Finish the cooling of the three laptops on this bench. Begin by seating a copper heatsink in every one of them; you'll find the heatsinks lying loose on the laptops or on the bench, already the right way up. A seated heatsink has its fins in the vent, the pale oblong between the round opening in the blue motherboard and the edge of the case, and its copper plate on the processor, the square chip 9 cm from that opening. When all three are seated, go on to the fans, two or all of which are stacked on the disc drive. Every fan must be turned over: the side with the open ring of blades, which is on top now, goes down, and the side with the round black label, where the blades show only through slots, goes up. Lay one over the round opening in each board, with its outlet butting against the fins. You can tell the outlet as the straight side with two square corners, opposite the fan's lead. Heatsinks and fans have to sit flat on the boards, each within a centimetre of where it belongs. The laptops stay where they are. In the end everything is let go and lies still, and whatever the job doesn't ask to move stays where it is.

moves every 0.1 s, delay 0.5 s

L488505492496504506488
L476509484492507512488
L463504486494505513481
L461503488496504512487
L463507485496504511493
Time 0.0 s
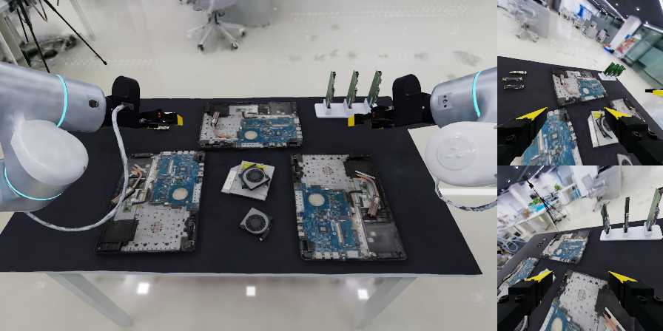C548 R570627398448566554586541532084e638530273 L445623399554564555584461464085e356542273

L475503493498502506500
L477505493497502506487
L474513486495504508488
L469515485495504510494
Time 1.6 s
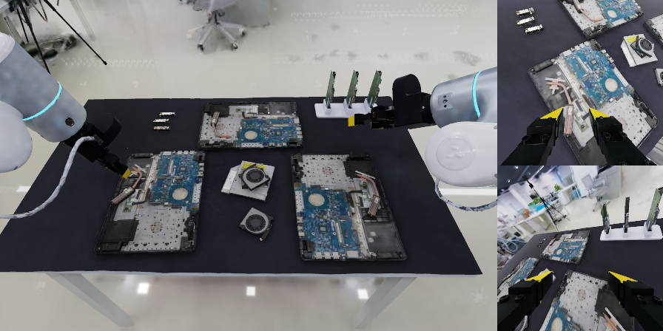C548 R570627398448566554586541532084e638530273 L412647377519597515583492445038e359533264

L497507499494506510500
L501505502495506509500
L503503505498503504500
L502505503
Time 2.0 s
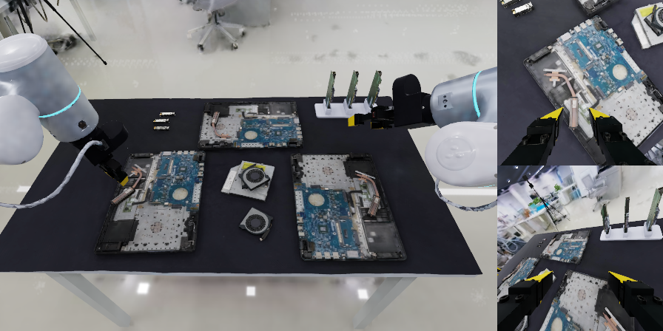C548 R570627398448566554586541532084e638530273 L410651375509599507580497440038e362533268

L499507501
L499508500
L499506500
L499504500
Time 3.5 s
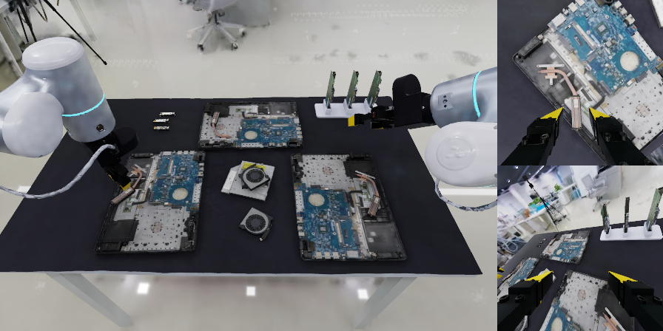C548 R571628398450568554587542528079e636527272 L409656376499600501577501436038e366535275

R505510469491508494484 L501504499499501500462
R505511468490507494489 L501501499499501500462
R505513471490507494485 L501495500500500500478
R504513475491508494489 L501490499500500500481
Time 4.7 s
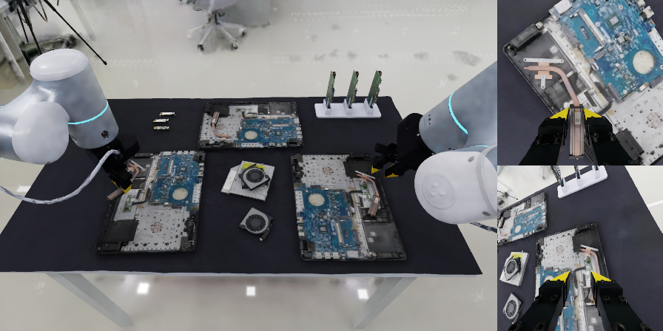C548 R577644367481593531595526480030e602508260 L410659376500600500582500443019e367536277

R501507497495504497500 L541493503500491500490
R500505498496503497500 L531494503500495500490
R501505499496503497500 L531496503500495500490
R501506499495505497500 L535497504500491500490
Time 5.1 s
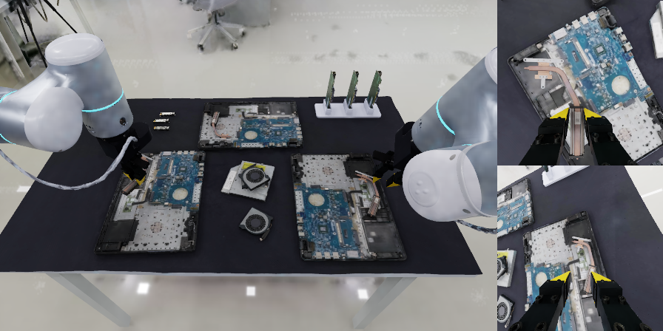C548 R578647364486596525594521472029e594508260 L422655378500600500589500454019e371535279

R501507499494505497500 L541498503500491500490
R500504500496503498500 L532498502500495500490
R500503501496504498500e484503504 L530501501500495500490
R500504499495505497500e483503505 L529503502500491500490
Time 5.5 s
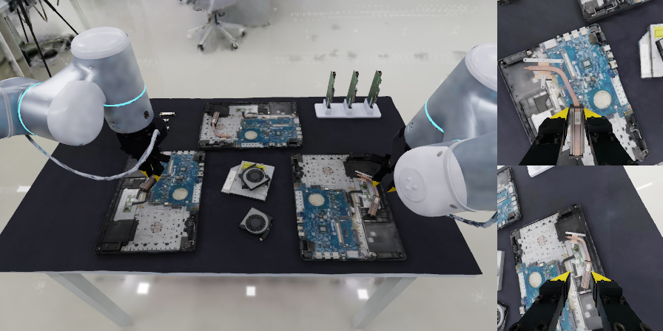C548 R579649363491598518593515466029e590508261 L434653379500600500594500467019e377534283

R500503503496504496500 L529504502500492500490
R500503502497502497500 L523503501500495500490
R501503501497503498500 L517504501500494500490
R500504500496503498500 L514505501500492500490
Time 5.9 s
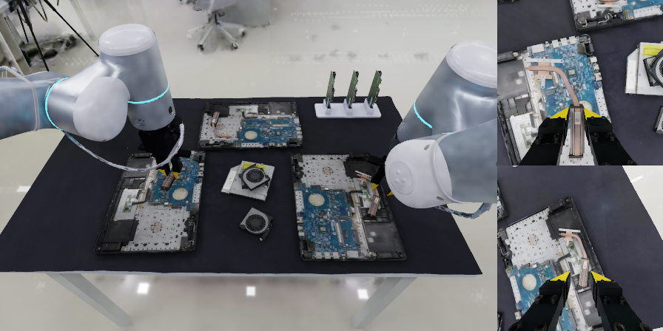C548 R579652361494599511590510458029e586509263 L446653380500600500598500480019e383535287

R500503501497502499500 L511505501500493500490
R500502502498502499500 L510504501500494500490
R500502501 L508503500500496500490
R500503501 L505503500
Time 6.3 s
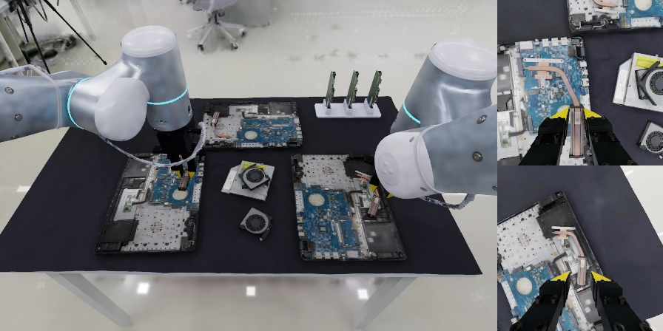C548 R579653361499600506588504453029e582510264 L455654380500600500600500492019e388536290

R500505500 L502504500
R500506500 L501505500
R500506500 L500506500
R500504499 L500505499
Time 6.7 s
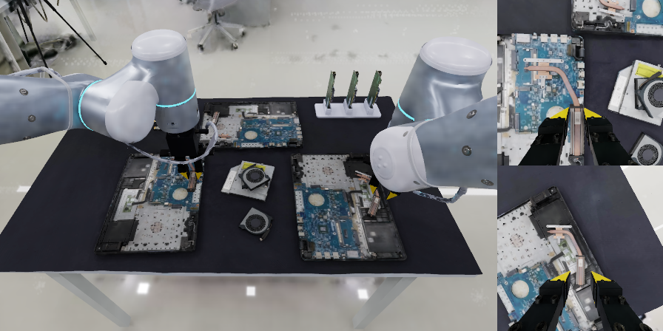C548 R579654361500600502587501451029e581510266 L458656380500600500600500501019e390536292

R500503499 L500503499
hold
hold
hold
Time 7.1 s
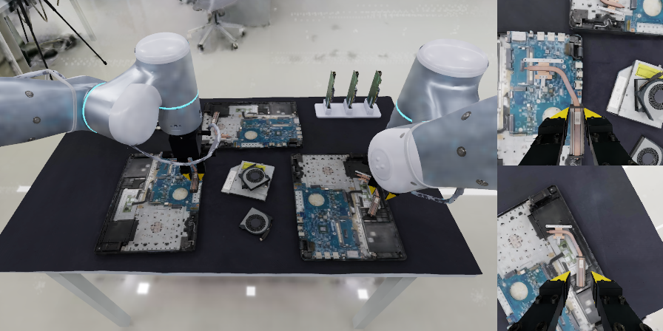C548 R579655361500600502587501451029e580511267 L459658381500600500600500501019e391537293

hold
R501514502498500500500 L501510500
R502526504 L501520499
R503528503 L499522497
R502525499 L499517497
R501516499 L500509499
R501510499 L500504500
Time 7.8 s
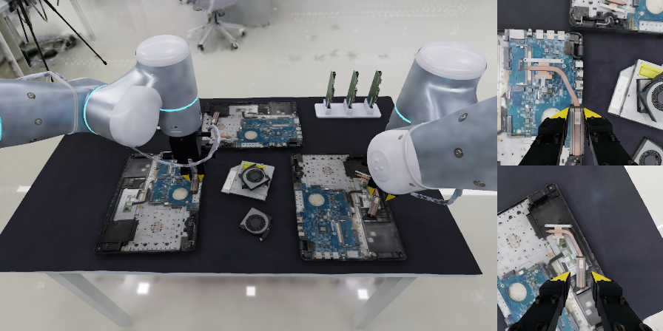C548 R579657361500600502587501451029e579512269 L459659381500600501600500501019e391538294

R500504500499499500470 L500501500500500500518
R500502500499499500470 L500501500500500500518
R500500501500500500481 L500501500500500500514
R500499502500500500481
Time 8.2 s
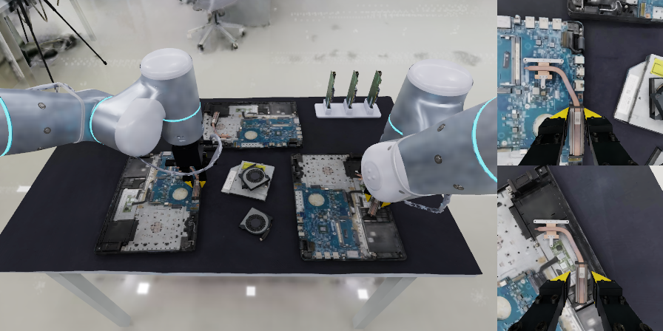C548 R580666362500600501587500450029e579516275 L459666380500600500600500501019e391540296

R500499501500500500481
hold
hold
R500495501 L500494500
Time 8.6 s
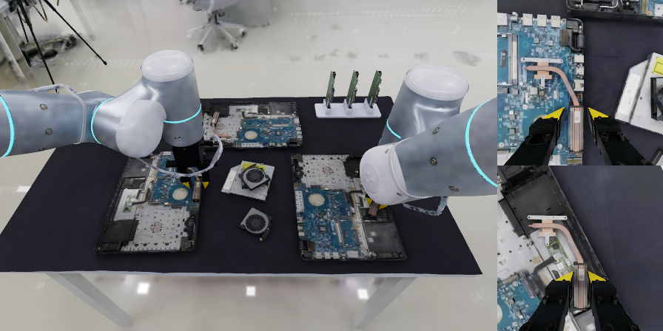C548 R580667362500600500587500451019e578516276 L459666380500600500600500501036e392540296

R500490501 L500489500
R499478502 L500476501
R499470502 L501467501
R486474513502504501490 L503470515503501499500
R474482521502508501490 L504479527505502499500
R468488525501508500490 L503486530504501499500
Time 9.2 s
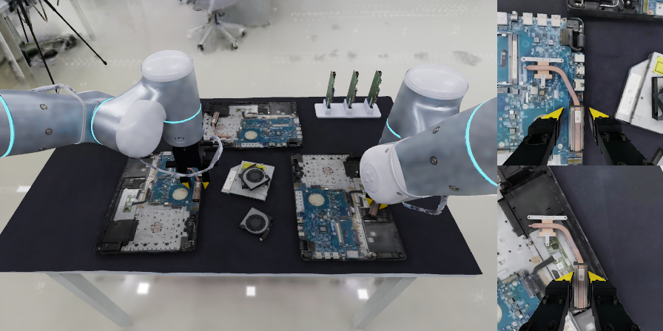C548 R580666361501600499587499451019e579516275 L459665380500600500600500501036e391540295

R476493519501505500490 L503493520
R477495519501505500490 L504494521502501500500
R474497519500509500490 L504494525503502500500
R469495524500509499490 L505493530504501500500
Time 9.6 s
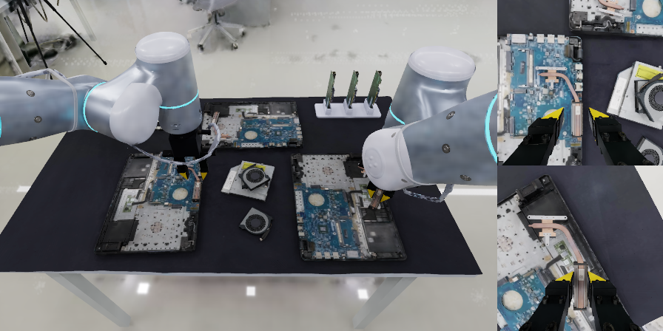C548 R576658365500600499583500444019e578514272 L459656385500600502600500500036e392537293

R478496518500505499490 L503495521
R477497519501505500490 L503496521503501500500
R474498520500508500490 L503496526503502500500
R469497523500508499490 L504495530503502499500
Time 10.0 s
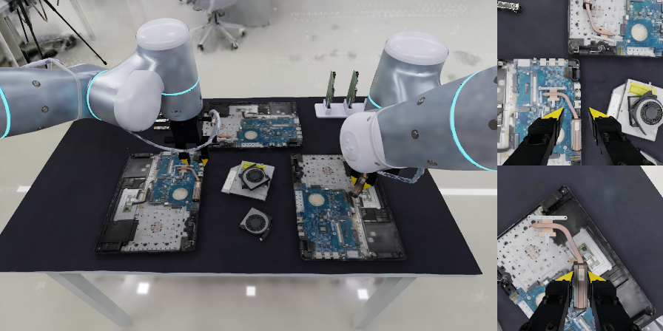C548 R568656371499600499577500437019e574516274 L459653392500600505600500498036e394539295

R477498518501505500490 L504497521
R477499518501505500490 L503498521502500500500
R474499519500509500490 L504498526503501500500
R469498524501509499490 L505497530504502500500
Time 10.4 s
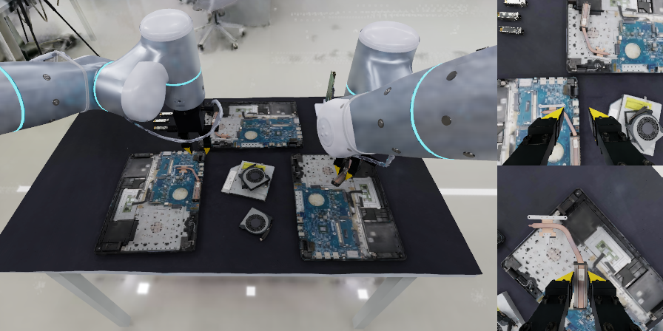C548 R557654379500600499568499427019e567520277 L460651403500599510600500496036e397542299

R477499518501505499490 L504498521
R477500518500505500490 L504499522503501500500
R473501520500509500490 L504498527503501499500
R469500525501509500490 L504499530503501499500
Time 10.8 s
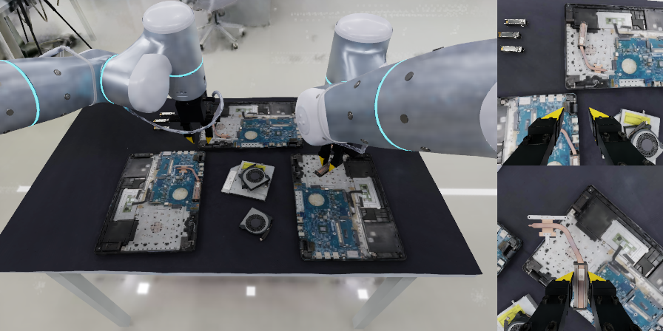C548 R548653387500600499559499419019e561524281 L461650413501599514600500495036e400546302

R476500517500504500490 L503500521
R477501517500505500490 L504501521502501500500
R474501520500509500490 L505501526503502500500
R469502524501508500490 L505501530504501499500
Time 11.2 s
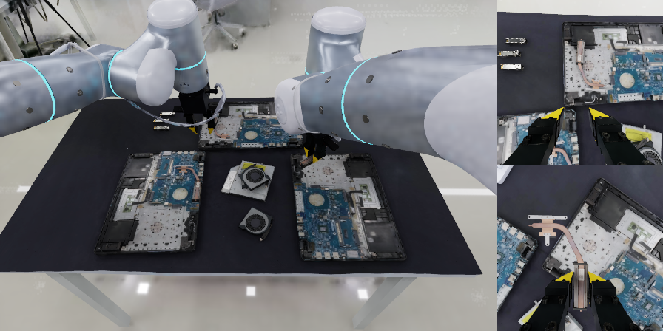C548 R538652394500600499549500413019e555529285 L462649423501598518600500493036e404551306

R476502518501505500490 L504502521
R477503517500506500490 L503504518502501500500
R473504520500509500490 L503503520503501500500
R468504524501508500490 L504504522503501500500
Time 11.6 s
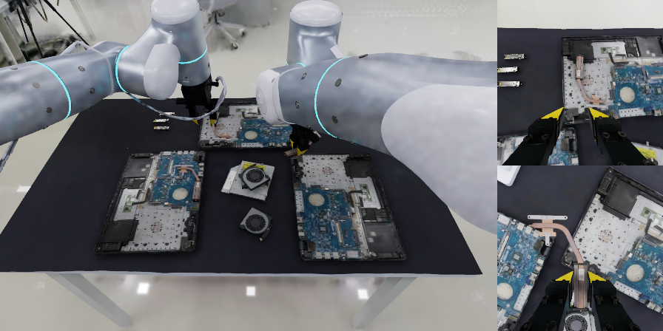C548 R530652400500600499540499408019e551535289 L463649431502598521600500491036e407555309

R476504517501505500490 L504504515
R477506517500506500490 L504504513503501499500
R476507517500508500490 L503504513503502499500
R475507519501507500490 L501505511502501500500
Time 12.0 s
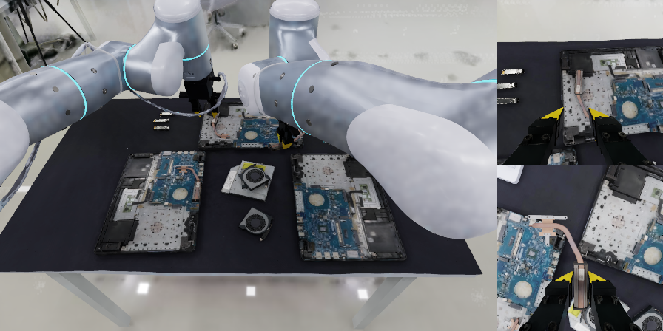C548 R519652409500600499527499404019e546544294 L464649441502597526599500490036e411562313

R480507514500505500490 L502504510502500500500
R484506512500506500490 L503503508502501499500
R488506510500507500490 L502504506502501499500
R489506508501506500490 L501504505502501500500
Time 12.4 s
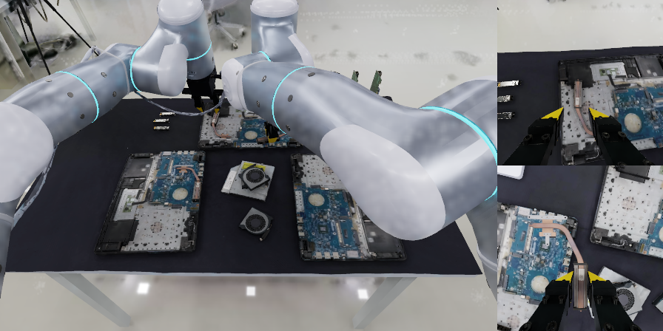C548 R510653416500600500516500401019e543554299 L465650447503595530599501487036e414567315

R491505506501505500490 L501504504
R493504504500504500490 L502503503
R496503503 L501501502
R499504501 L501502500
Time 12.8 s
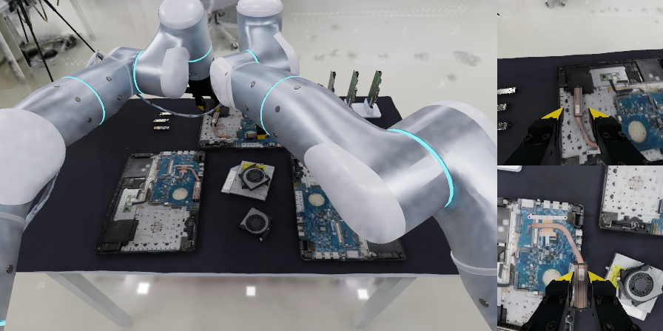C548 R504655420500600499506499400019e541563303 L465652451504594533599501487036e416571316

R500506499 L501503499
R500507499 L501504500
R500508499 L501505500
R500507499 L501504499
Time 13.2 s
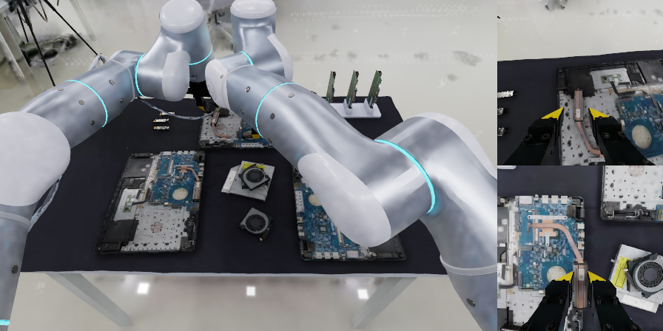C548 R501656423500600500500500400019e540568305 L465653452504594534599501486036e416572317

R500505499 L501502500
R500502499
hold
hold
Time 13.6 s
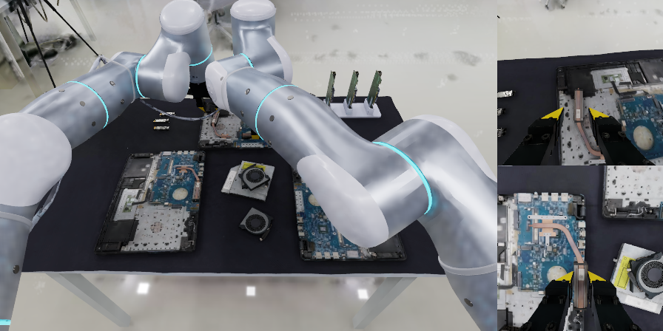C548 R501658423500600500500500400019e540569305 L465654452504594534599501486036e416573317

hold
R499510501 L502511500501500499500
R497520502 L503523500500501499500
R499523500 L502530497
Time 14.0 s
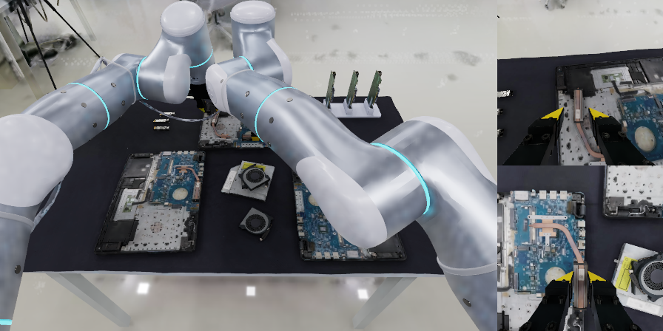C548 R501659422500600500500500400019e540570305 L465655452504594534599501486036e416574317

R501519499 L501528497
R501510499 L501516499
R500505500 L500509499
R500503500499500501514 L500504500500500500464
R500502500499500501511 L500501500500500500464
R500500500500500500508 L500500501500500500479
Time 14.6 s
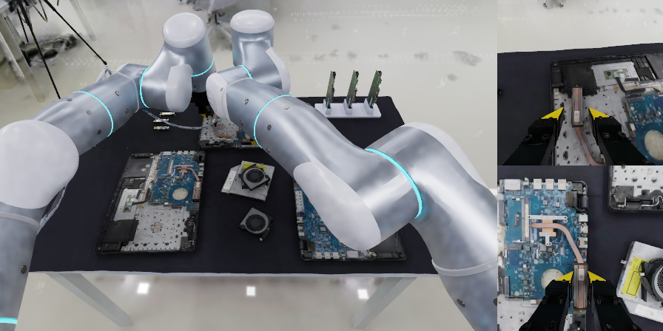C548 R500665423500600500500500400019e539573306 L466662452505594534599500485036e416577318

L500500501500500500481
L500500500500500500481
L500500499500500500481
R500494500 L500495500
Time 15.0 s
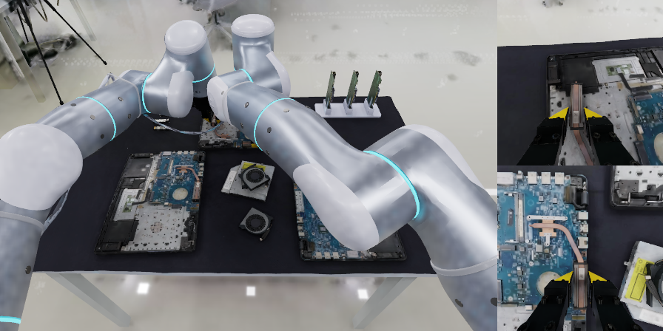C548 R501667423500600499500499400029e539574307 L466666452505594534599500485019e416579318

R500489500 L500491500
R501477500 L501480500
R501466501 L501471501
R512464503501500501514 L501477502
R523468504501500501514 L500487502
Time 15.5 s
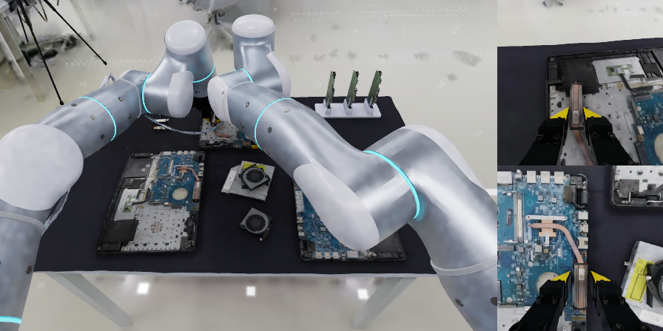C548 R500667423500600499500499400029e540573306 L466666452505594534599500485019e416578318

R532472502500501500508 L499496501
R525481501
R524481500501501500514
R528478499501500500514
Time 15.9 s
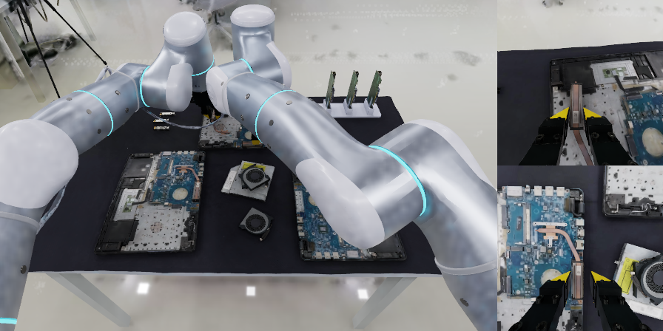C548 R502658422500600499501499400035e541569306 L466658452505594534599500485019e416576318

R533475499500501500507
R525479502
R525480501500501500514
R529479499500500500514
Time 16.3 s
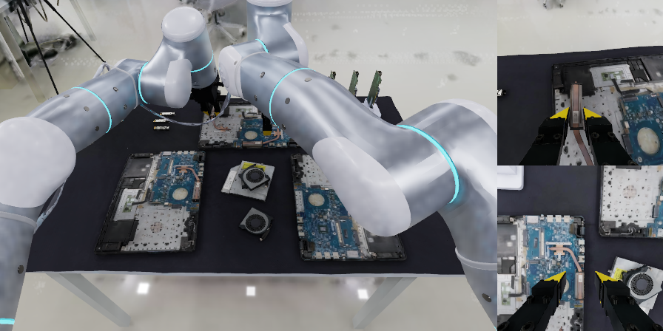C548 R511650422500600499501499400049e545561304 L466658452505594534599500485019e416575317

R533475500501500500507
R525480501
R524480501500501500514 L509497488
R527479499500501500514 L518494476500499500490
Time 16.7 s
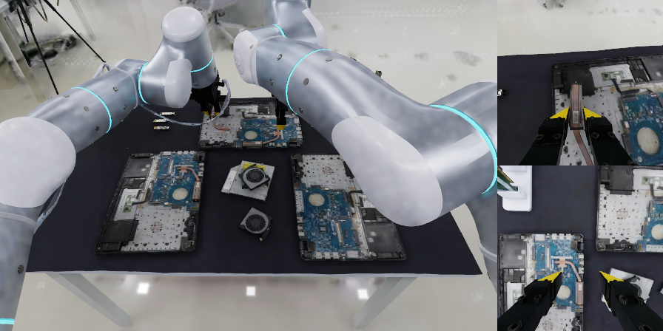C548 R521643422500600499500499400063e549553302 L466658452505594534599500485019e416575317

R532476501501501500507e521482496 L523493468
R525481501e518486497 L517494476
R519484499 L515495476500500500490
R521485499 L517495473
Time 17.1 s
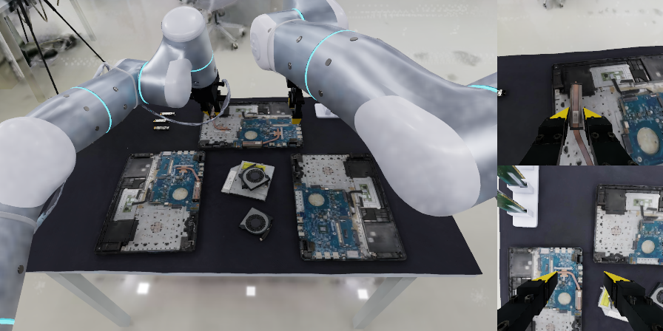C548 R530637422500600499501499400073e553548300 L466658451505594534599500486019e416574317

R524483499 L521495468
R519485501 L517496476
R514489500 L516496477500500501490
R512491499 L518497473
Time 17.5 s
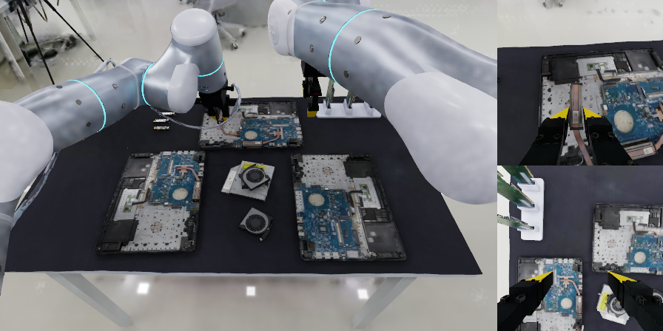C548 R541629422500600500500500400083e559542299 L474655441505594534599499488019e414564314

R513490499 L523496468
R510492500 L518497476
R506495500 L517497477500500500490
R503498500 L517498473
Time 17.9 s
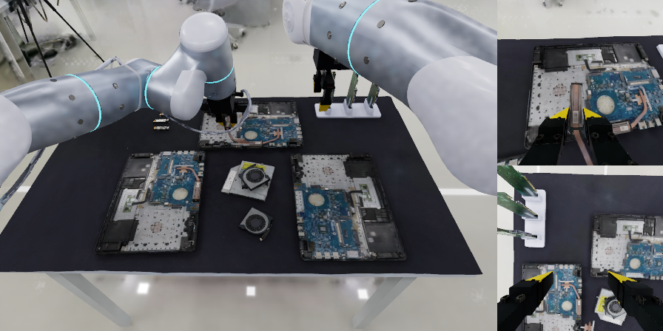C548 R547624422500600500500500400083e562540298 L480654432505594534599499488019e414557311

L522498468
L518498476500500501490
L517498476
L519499473
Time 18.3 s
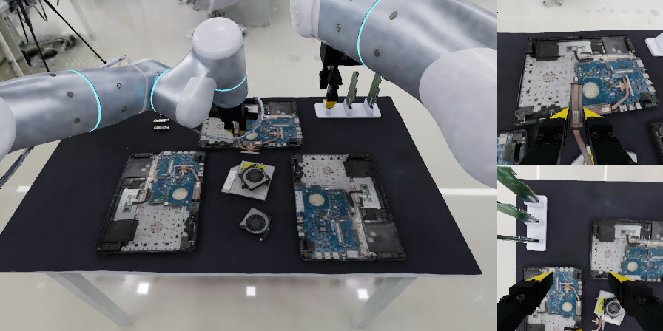C548 R550622421500600500500500400083e564538298 L488653421504594534599499490019e415551307

L522499468
L517499476
L517499476500500500490
L518500473
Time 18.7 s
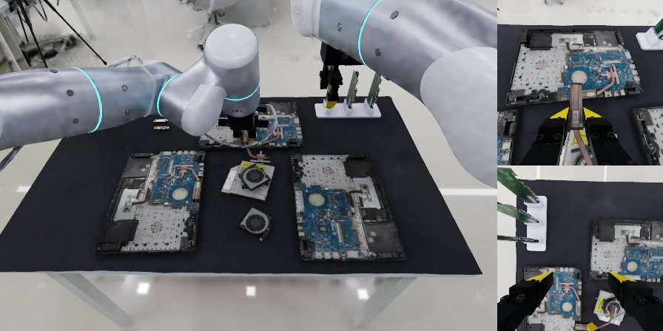C548 R551622421500600500500500400083e564538298 L495652411503594534600500491019e417545304

L523500468
L518499476500500501490
L518500476
L519502473
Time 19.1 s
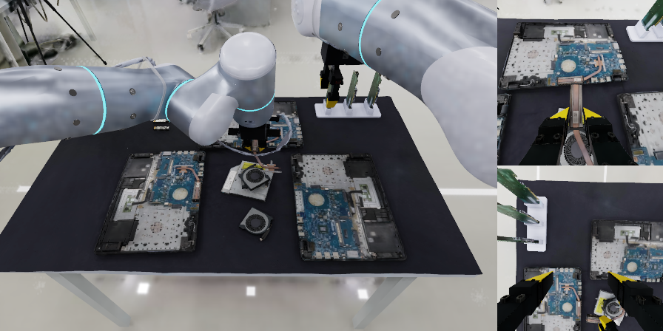C548 R551622421500600500500500400083e564538298 L502652401503594534600499492019e420541301

L523503467
L518502475500501500490
L518503475
L519505472500499500490
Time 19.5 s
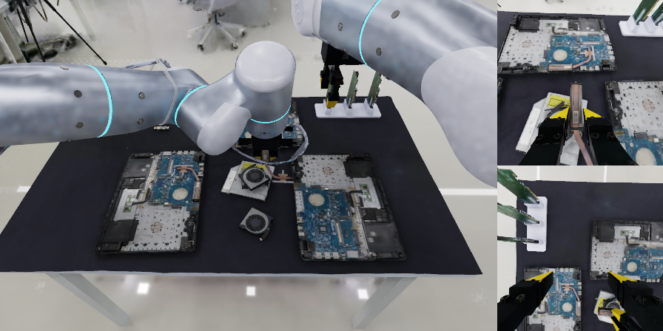C548 R551622421500600500500500400083e564538298 L509651391502594534600500494019e423537298

L523505467
L519504475
L517505478
L515506479500500501490
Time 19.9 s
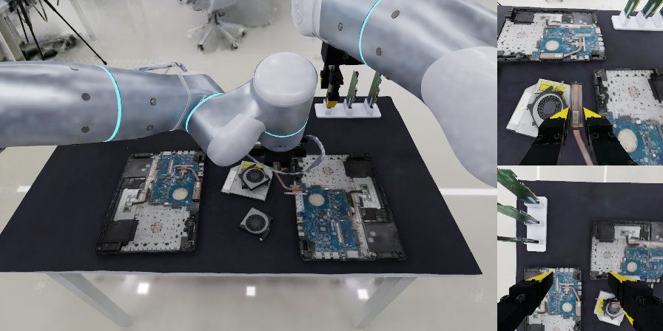C548 R551622421500600500500500400083e564538298 L516652381502594534600499495019e427534295

L515506478
L512505483500500501490
L508506487
L506506489
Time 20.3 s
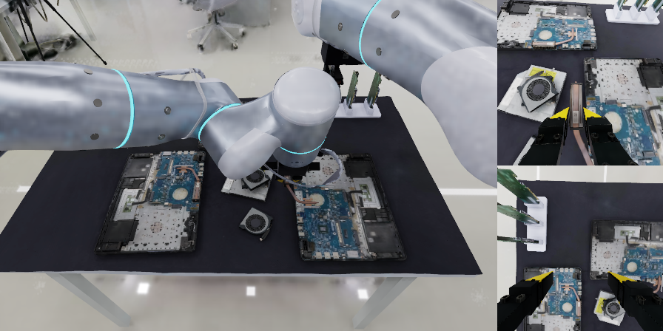C548 R551622421500600500500500400083e564538298 L523653372502594534600499496019e431532292

L505506490
L505505492500499500490
L504504494
L502505497
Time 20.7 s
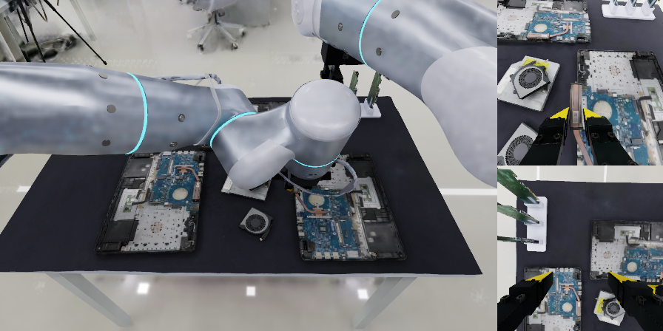C548 R551622421500600500500500400083e564538298 L527654366501594535600500497019e435531291

L501507498
L500508499
L499509499
L499508499
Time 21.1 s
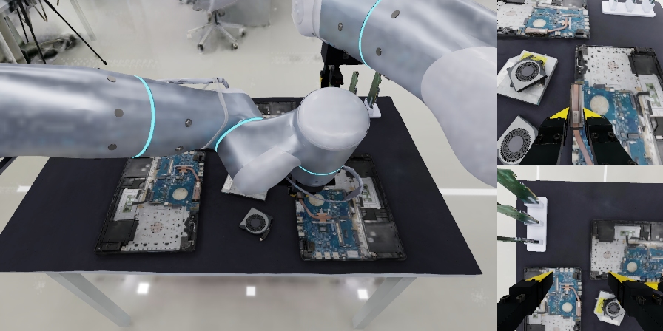C548 R551622421500600500500500400083e564538298 L529655363501594534600500498019e437531290

L498506500
L499503500
L499502500
L500502500
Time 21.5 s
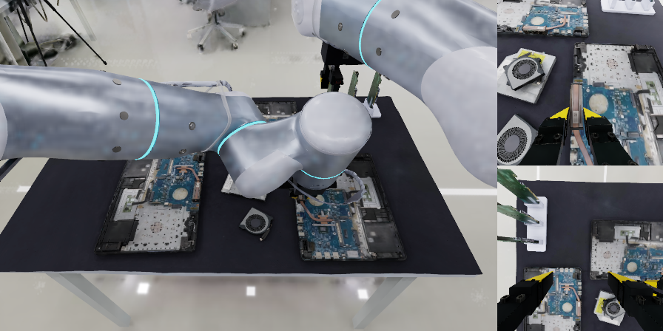C548 R551622421500600500500500400083e564538298 L530657362501594535600500498019e438531290

L500502500
hold
hold
hold
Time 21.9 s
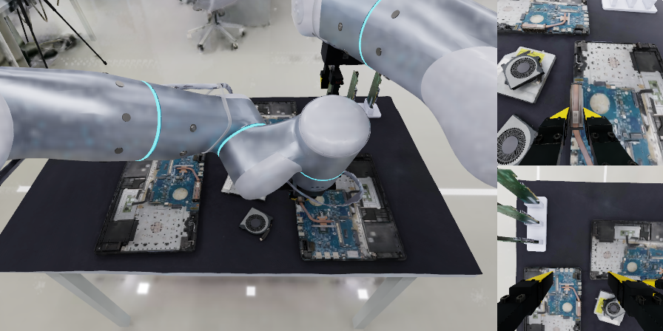C548 R551622421500600500500500400083e564538298 L529658362501594534600500498019e438532291

hold
L501509499
L501517499
L500519498
L499516498
L500509500
L500505500
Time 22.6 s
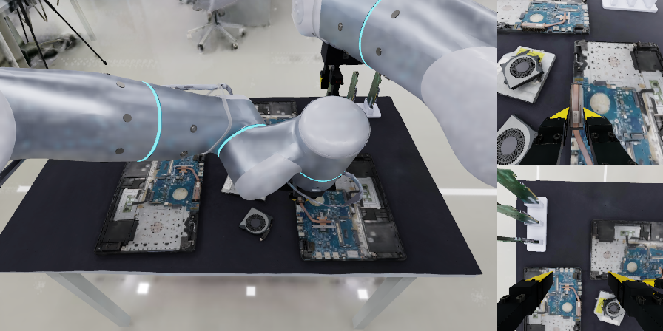C548 R551622421500600500500500400083e564538298 L530659362501594535600499498019e438533291

L500502500500500500519
L500500500500500500519
L500500500500500500514
hold
